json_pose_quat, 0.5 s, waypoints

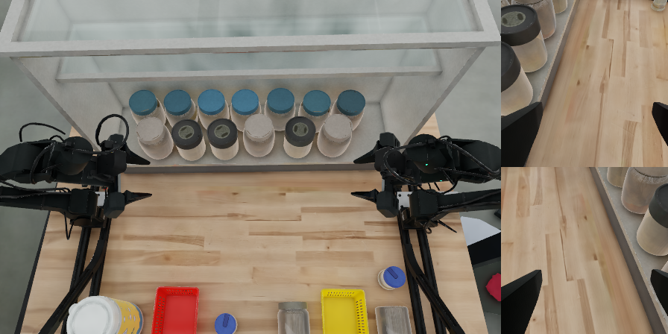R 32 -250 260, 14 78 -61, 98 -18 0, 79. L 27 249 265, 13 -78 -61, -99 -17 1, 79. Camera -300 -21 1051, 41 3 -91, 1 -100 -2
{"right": {"position": [0.032, -0.250, 0.260], "rotation": [0.282, -0.688, -0.576, -0.338], "gripper": 0.079}, "left": {"position": [0.027, 0.249, 0.265], "rotation": [0.287, 0.687, -0.576, 0.337], "gripper": 0.079}}

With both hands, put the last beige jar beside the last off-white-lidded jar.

{"done": true}
